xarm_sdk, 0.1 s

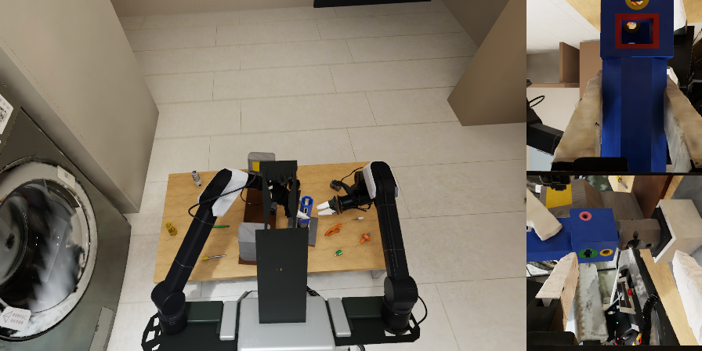R 345 -173 383, -15 96 -23, 14 -21 -97, 71. L 314 -103 439, -15 -70 -70, 98 -22 0, 42. Camera -189 39 1439, 56 1 -83, -3 -100 -3
right.set_servo_cartesian([344.9, -173.4, 382.9, -103.2, -5.7, 10.1])
right.set_gripper_position(600)
left.set_servo_cartesian([314.4, -102.5, 439.1, 179.8, 45.8, 77.3])
left.set_gripper_position(353)

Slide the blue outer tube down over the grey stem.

right.set_servo_cartesian([344.7, -173.1, 383.0, -103.1, -5.7, 10.1])
right.set_gripper_position(599)
left.set_servo_cartesian([313.1, -101.8, 432.7, 179.9, 45.5, 77.4])
left.set_gripper_position(0)
